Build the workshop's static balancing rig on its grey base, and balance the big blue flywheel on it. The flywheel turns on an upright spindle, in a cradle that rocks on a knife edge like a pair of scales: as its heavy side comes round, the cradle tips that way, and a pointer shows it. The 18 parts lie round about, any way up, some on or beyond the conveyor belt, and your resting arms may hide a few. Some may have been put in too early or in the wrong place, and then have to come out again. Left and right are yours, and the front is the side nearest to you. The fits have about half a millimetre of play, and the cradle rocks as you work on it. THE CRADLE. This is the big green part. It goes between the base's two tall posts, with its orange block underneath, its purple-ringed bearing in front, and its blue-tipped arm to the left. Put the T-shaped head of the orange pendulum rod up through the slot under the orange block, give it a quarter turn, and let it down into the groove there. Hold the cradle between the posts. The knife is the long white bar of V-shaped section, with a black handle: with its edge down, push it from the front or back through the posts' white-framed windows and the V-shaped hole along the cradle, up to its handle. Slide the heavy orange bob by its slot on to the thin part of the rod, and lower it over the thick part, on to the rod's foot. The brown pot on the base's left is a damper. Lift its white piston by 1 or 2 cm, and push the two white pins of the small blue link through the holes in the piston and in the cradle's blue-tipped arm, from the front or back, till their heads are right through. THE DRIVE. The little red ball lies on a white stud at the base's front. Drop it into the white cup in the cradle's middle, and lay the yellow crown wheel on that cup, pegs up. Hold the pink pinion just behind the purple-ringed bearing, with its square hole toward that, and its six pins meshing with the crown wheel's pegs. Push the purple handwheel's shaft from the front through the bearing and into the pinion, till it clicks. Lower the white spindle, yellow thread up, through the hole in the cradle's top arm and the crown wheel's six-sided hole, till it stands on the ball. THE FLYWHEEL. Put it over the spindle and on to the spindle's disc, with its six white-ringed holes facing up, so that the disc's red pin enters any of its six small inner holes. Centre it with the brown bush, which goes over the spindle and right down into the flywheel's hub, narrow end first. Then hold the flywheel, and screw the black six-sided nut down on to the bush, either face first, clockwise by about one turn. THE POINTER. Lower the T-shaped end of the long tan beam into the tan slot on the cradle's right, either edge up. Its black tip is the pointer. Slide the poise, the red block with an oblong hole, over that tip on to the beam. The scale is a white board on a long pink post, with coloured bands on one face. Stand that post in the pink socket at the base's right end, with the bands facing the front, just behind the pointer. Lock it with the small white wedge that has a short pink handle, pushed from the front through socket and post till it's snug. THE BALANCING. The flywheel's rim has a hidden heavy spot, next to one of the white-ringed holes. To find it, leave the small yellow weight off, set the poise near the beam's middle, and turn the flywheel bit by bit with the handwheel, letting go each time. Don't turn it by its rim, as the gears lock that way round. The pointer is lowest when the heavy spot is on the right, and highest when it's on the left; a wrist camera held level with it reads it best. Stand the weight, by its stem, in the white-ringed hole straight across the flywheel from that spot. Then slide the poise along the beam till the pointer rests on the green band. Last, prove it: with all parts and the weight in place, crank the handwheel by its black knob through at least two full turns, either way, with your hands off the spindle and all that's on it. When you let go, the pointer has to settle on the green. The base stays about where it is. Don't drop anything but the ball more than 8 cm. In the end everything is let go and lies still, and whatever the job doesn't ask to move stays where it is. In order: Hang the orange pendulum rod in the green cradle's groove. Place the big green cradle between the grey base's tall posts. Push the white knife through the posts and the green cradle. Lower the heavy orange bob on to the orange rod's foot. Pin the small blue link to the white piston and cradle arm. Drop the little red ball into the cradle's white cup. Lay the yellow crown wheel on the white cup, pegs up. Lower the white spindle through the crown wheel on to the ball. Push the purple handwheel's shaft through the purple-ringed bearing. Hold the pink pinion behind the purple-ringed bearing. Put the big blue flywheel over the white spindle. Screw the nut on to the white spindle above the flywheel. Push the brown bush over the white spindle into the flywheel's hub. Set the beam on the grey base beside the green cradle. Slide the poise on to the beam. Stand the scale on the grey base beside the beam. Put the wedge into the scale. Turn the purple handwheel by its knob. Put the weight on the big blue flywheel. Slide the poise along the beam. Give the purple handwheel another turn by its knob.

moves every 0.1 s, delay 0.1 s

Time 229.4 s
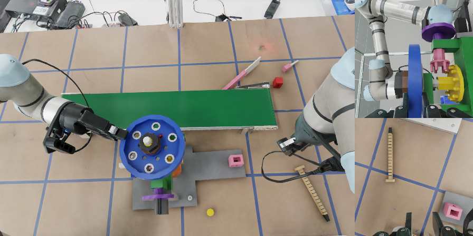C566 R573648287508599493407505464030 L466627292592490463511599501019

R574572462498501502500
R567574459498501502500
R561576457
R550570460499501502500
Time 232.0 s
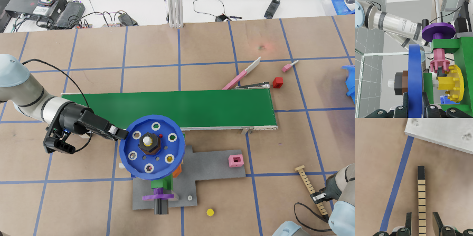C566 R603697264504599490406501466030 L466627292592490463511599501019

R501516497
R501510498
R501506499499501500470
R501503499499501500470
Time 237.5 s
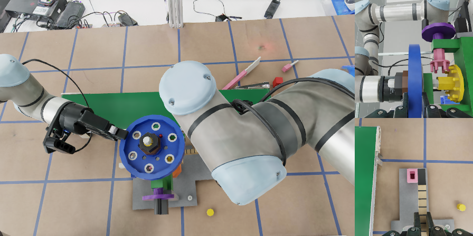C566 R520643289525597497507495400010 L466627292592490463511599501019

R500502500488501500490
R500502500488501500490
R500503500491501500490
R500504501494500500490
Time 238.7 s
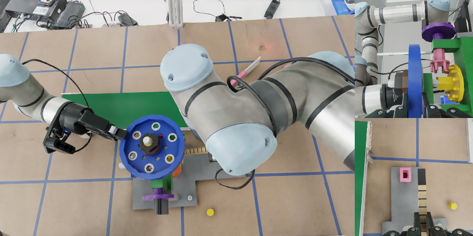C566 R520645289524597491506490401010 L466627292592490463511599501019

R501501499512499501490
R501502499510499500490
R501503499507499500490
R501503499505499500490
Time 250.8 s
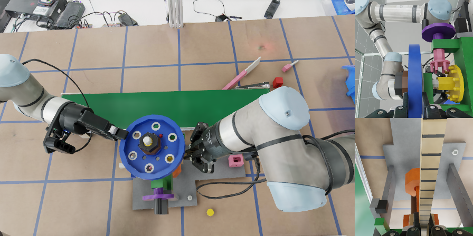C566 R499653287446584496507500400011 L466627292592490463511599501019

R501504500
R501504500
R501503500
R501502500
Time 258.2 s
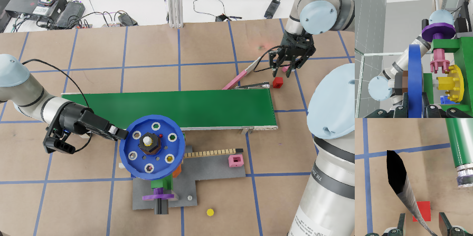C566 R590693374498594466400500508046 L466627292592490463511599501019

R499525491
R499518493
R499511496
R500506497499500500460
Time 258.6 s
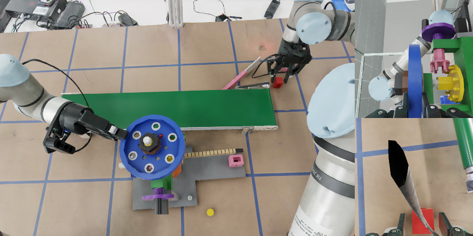C566 R590697372498594466400500508046 L466627292592490463511599501019

R500503498499500500460
R500502499500500500460
hold
R500500500500500500466
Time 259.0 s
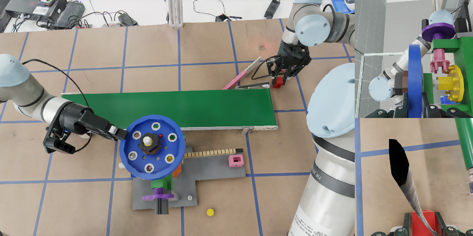C566 R590698372498594466400501508027 L466627292592490463511599501019

R500500500500500500473
R500500500500500500473
R500500500500500500473
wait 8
R500493500
R500487500
R499473499
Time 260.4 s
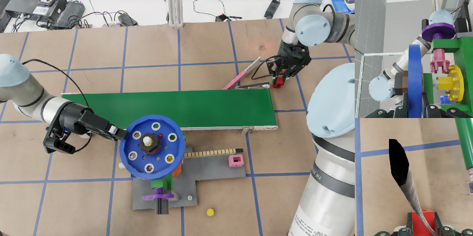C566 R589698372498594465400501508027 L466627292592490463511599501019

R499459500
R497446498501503499490
R495437495502505499490
R488429485503511498490
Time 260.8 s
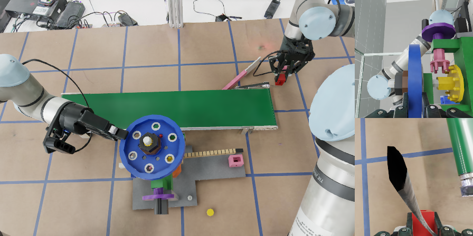C566 R589686371498594465400501510027 L466627292592490463511599501019

R482422476504517497490
R473419462505525496490
R466418449506531496490
R461423437506536496490
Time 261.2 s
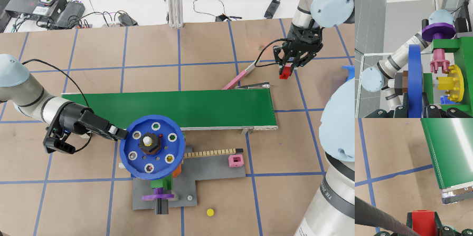C566 R585670365495595469403503524027 L466627292592490463511599501019

R457428428507539496490
R454437419506542497490
R452445414506543497490
R451456408506545498490
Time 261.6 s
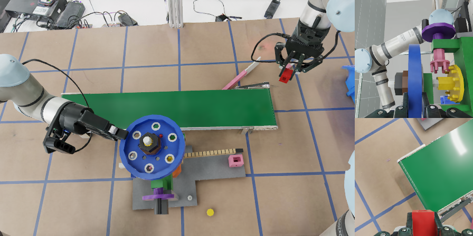C566 R575653347489597477417504555027 L466627292592490463511599501019

R450465404505546499490
R450477401504547501490
R450486399503547502490
R452497400502546503490
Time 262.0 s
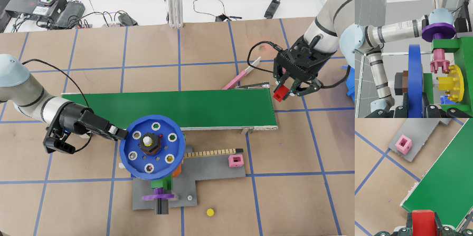C566 R564645324483598486444502583027 L466627292592490463511599501019

R453505401502545504490
R458511412501540504490
R462515423501535505490
R462515442500526504490
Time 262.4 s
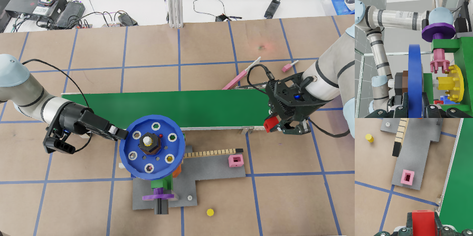C566 R554646302477597494477500597027 L466627292592490463511599501019

R461513458500519503490
R464510473500512502490
R468506484500506501490
R477503491500503501490
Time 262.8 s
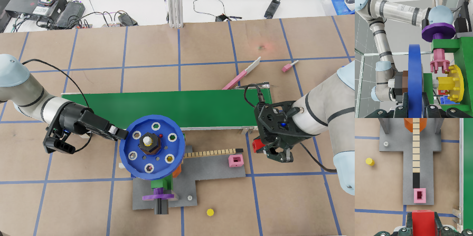C566 R544650292474596498492500600027 L466627292592490463511599501019

R485501495
R491500497
R495500499
R497500499
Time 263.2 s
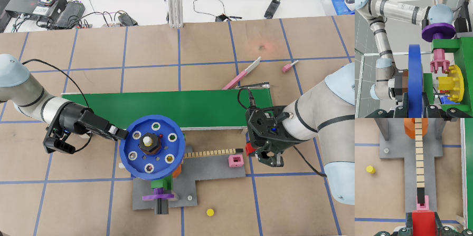C566 R542650291473596498493500600027 L466627292592490463511599501019

hold
hold
hold
hold
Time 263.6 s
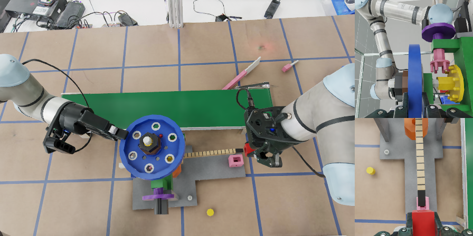C566 R541650290473596498493500600027 L466627292592490463511599501019

hold
R499500500
R496500500
R493500500
R490500500
R488501500
R487501500
R487501500
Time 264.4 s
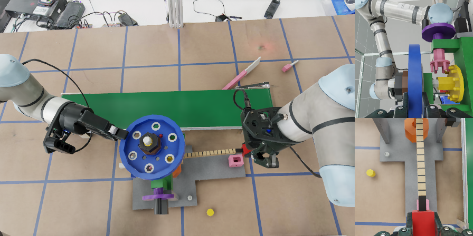C566 R539650290473596498493500600027 L466627292592490463511599501019

R487501500
R487501500
R487501500
R485501500
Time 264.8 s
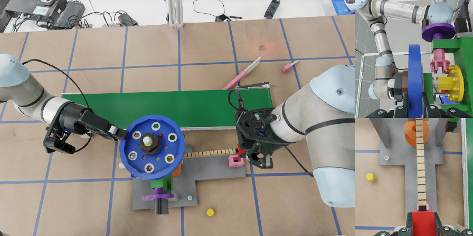C566 R535651290473596498493500600027 L466627292592490463511599501019

R484501500
R480501500
R476501499
R473502499
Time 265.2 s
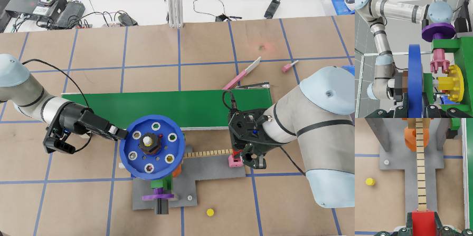C566 R531651290473596498493500600027 L466627292592490463511599501019

R471502499
R470502499
R470502499
R469503499
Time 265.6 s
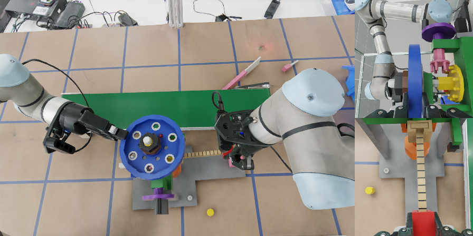C566 R524651289473596498493500600027 L466627292592490463511599501019

R469503499
R469503499
R469503499
R472502499
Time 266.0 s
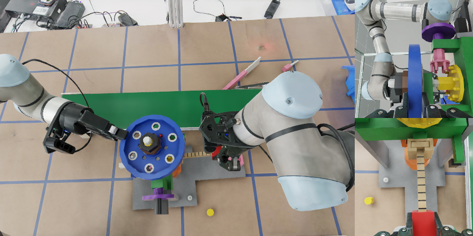C566 R517652289473596498493500600027 L466627292592490463511599501019

R475502499
R482502499
R489501500
R494501500
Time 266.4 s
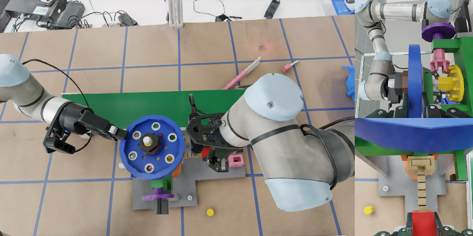C566 R511652288473596498493500600027 L466627292592490463511599501019

R497500501
hold
hold
hold
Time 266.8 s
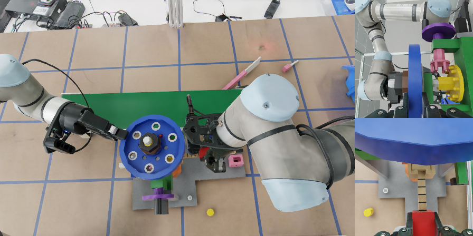C566 R510652289473596498493500600027 L466627292592490463511599501019

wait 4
R501500499499500500518
R501500499499500500518
R501500499499500500518
R500501500500500500518
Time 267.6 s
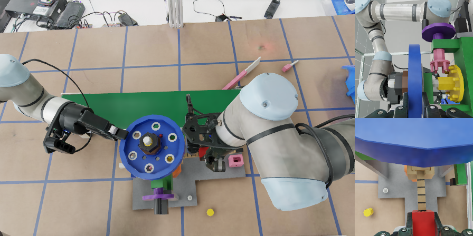C566 R511652288473596498493500600028 L466627292592490463511599501019

R500501500500500500516
hold
hold
hold
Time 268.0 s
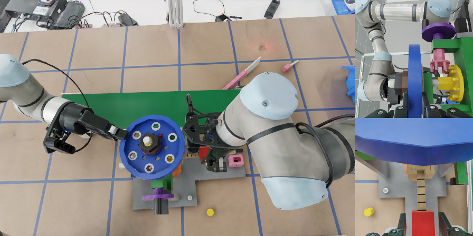C566 R511653289473596498493500600045 L466627292592490463511599501019

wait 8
R503494500
R507488500
R514476502
R520465505
R521464514500498500495
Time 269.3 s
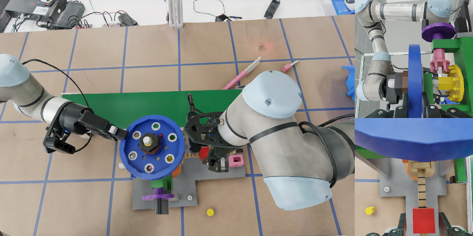C566 R513649289474596497493501600045 L466627292592490463511599501019

R520466521499497500495
R517474536499494500495 L500500500500500500529
R514482548498492500490 L500500500500500500529
R515491567497488501500 L500500500500500500529
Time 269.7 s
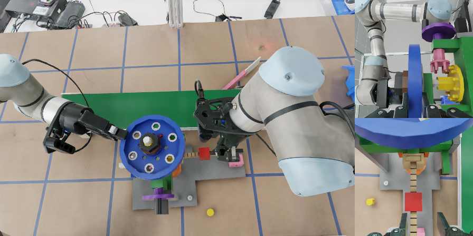C566 R517641296474596495489502599040 L466627292592490463511599501023

R516497582496485502500 L500500500500500500529
R520505594495483503500 L500500500500500500521
R523511601495482504504 L500500500500500500507
R528519603495482505505 L495500502
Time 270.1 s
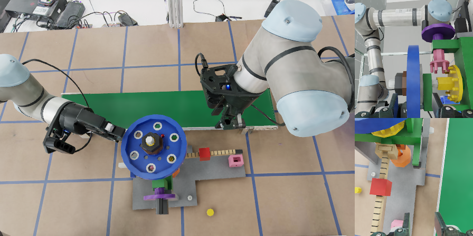C566 R521642317473596488475505597035 L466627292592490463511599501048

R532524603495482506505 L490501504
R537531601496483507505 L477502509
R540536599496483507500 L466504514
R544543594497483508500 L457505518
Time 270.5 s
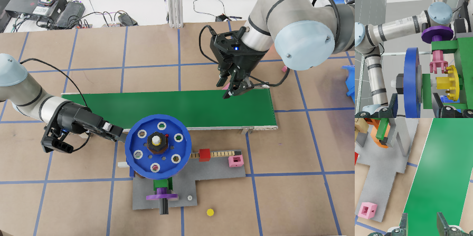C566 R528647339471594481463507592040 L463627293592490463511599501048

R547548591497484509500 L451506521
R550553586497484510500 L450506521
R553558582497484510500 L450506521
R554561575498485511500 L458505517
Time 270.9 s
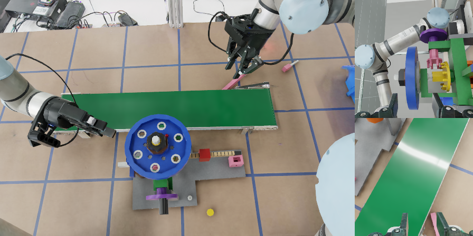C566 R540661363467591473448506585040 L450629298592491463511599501048

R555564569498485511500 L466504514
R551560558499487510500 L477502509
R546555548499489509500 L486501506
R537543535499492507500 L493501503
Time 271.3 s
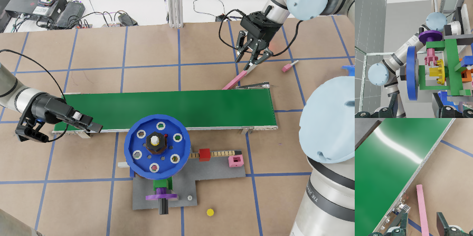C566 R551673377463587469439503579040 L444630301592491463511599501048

R528533525499494506500 L496501502
R519522516500497504500 L498501501
R512513509500498503500
R507507505
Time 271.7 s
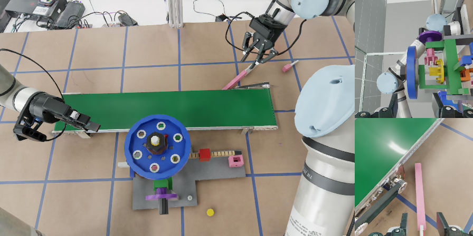C566 R557681382461586466436500576040 L443630301592490463511599501048

R504504503
R502502502
R502501501
hold
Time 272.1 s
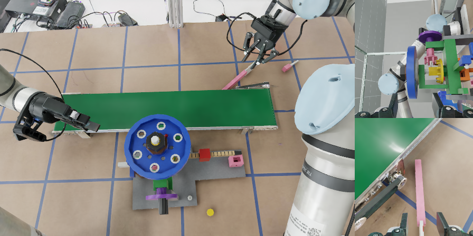C566 R557682383460585466435500576040 L443630301592490463511599501048

hold
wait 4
R497504498
R495508497
R491517493
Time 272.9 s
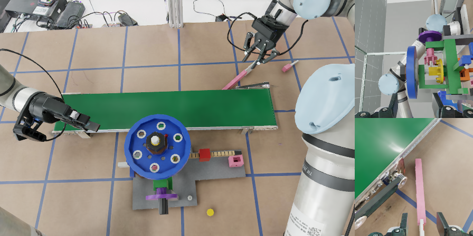C566 R558683383460585466435500576040 L443630301592490463511599501048

R487525490
R485528489
R485529489
R485527489
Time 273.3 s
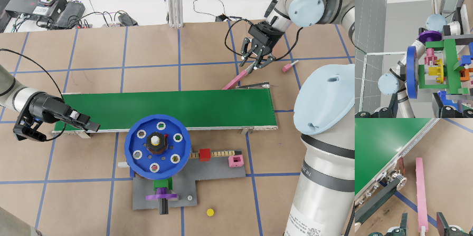C566 R555689381460585466435500576040 L443630301592490463511599501048

R485526489
R487522491
R489519492
R492513495
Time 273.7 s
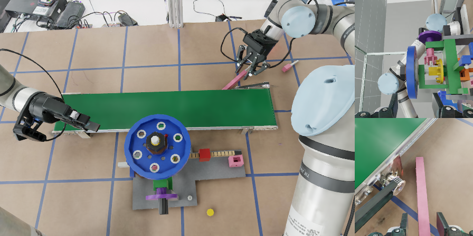C566 R552695378460585466435500576040 L443630301592490463511599501048

R494508497
R496505498500500500460
R497503499500500500460
R498502499500500500460
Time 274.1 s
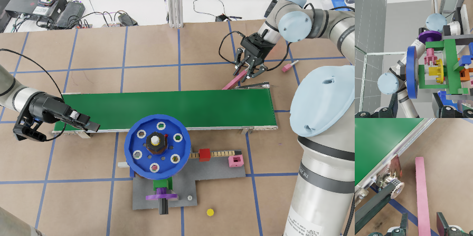C566 R551696378460585466435500576034 L443630301592490463511599501048

R499501499
R499500499500499500471
R500500500500499500485
R500500500500499500485
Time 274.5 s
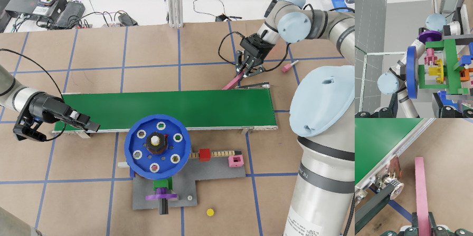C566 R551697377460585466435500576015 L443630301592490463511599501048

R500500500500500500485
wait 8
R501494501
R500488503
R500475506500499500490
R499463510501498500490
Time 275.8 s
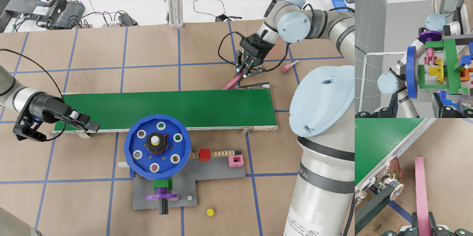C566 R551695378460585466435500576015 L443630301592490463511599501048

R494449517505492504490
R489440522508487508490
R488429521514478514490
R487421519518471519490
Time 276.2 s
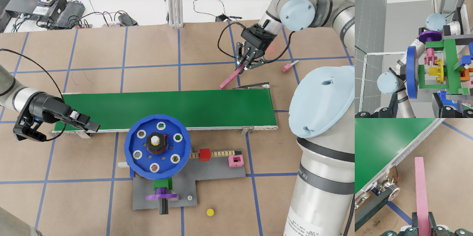C566 R549684382459585466430494571015 L443630301592490463511599501048

R493416510523465522490
R498412501527461525490
R507413489530459526490
R513415480532458526490
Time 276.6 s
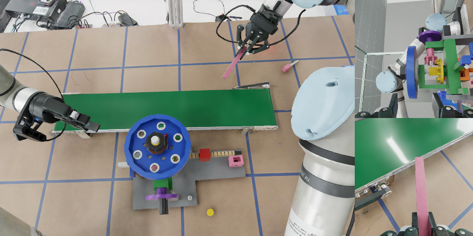C566 R547665383452582469416468545015 L443630301592490463511599501048

R519422469534457526490
R522428460535458525490
R524437450536458525490
R524444443538459524490
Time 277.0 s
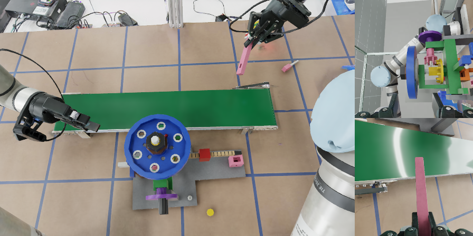C566 R551647376445579473418443502015 L443630301592490463511599501048

R523455434539460523490
R521463428540461523490
R516475420542462521490
R512485414543462521490
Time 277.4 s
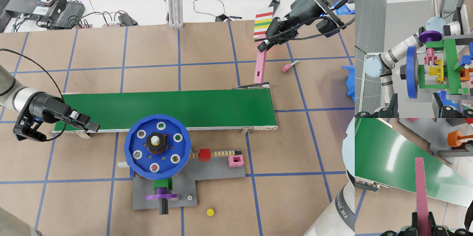C566 R557637360437575477438435457015 L443630301592490463511599501048

R504498408544464519490
R499509403545465518490
R491521401544467516490
R485530401543469514490
